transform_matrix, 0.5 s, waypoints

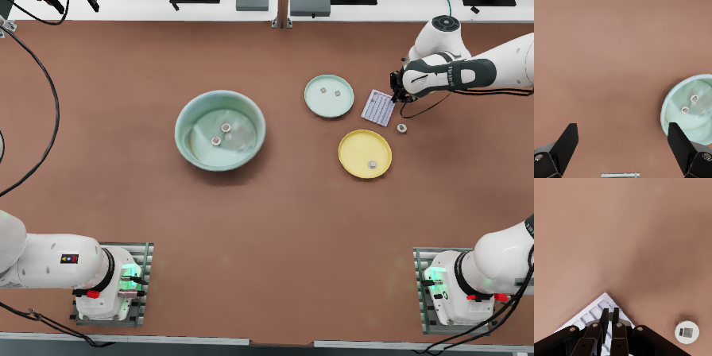R 606 -417 37, 0 -1 -100, -90 -43 0, 10. L 612 523 417, 3 -5 -100, 1 -100 5, 89. Camera -55 37 1038, 33 1 -94, 1 -100 -1
right matrix: 0.432 -0.902 0.004 0.606 -0.902 -0.432 -0.009 -0.417 0.010 0.000 -1.000 0.037; gripper: 0.010
left matrix: 1.000 0.007 0.027 0.612 0.008 -0.999 -0.048 0.523 0.027 0.048 -0.998 0.417; gripper: 0.089

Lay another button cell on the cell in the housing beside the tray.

right matrix: 0.424 -0.905 -0.005 0.493 -0.906 -0.424 0.001 -0.424 -0.003 0.004 -1.000 0.048; gripper: 0.000
